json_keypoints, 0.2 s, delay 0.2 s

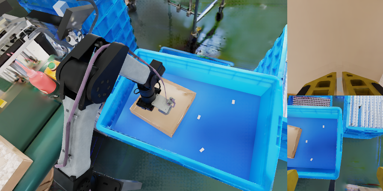R 273 -276 498, 50 0 -87, 0 -100 0, 94. L 355 152 47, -1 0 -100, -98 18 1, 6. Camera 80 -20 744, 40 28 -87, 30 -94 -16
{"right": {"points": [212.9, -275.6, 601.8, 273.4, -218.7, 498.0, 272.9, -333.1, 498.0]}, "left": {"points": [355.8, 151.5, 166.9, 342.2, 154.3, 47.0, 368.0, 149.6, 46.8]}}

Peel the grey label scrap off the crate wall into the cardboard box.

{"left": {"points": [356.5, 151.6, 167.1, 337.4, 156.6, 47.2, 375.0, 150.1, 47.0]}}
